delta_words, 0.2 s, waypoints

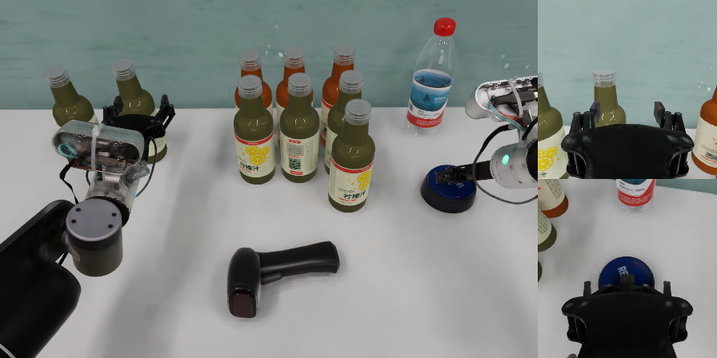R 279 529 489, -10 77 63, 99 0 15, 0. L -218 426 560, 1 0 100, 100 0 -1, 66. Camera 588, -3 73 68, 100 4 0

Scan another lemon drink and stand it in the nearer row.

R right 0 L left 18 up 1 away 15 tipaway 0 open 1
